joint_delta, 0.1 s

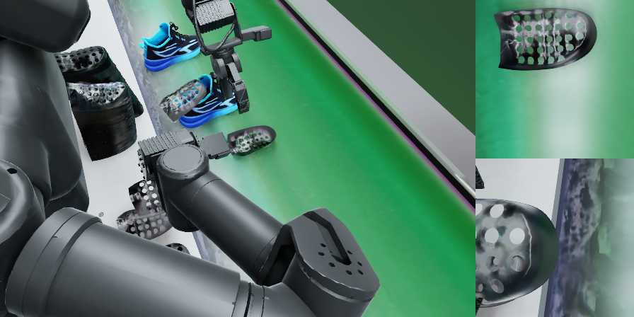R joints 101 -141 -65 -144 -153 -15 -57, 151 18 115, -13 33 -93, 4 -94 -34, 87. L joints 81 120 65 -106 153 38 37, 401 156 151, 8 -39 -92, -1 -92 39, 108. Camera 153 -413 793, 23 54 -81, 92 -40 0

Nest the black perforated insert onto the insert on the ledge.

R538399514513496394418474 L500571484540539476582500
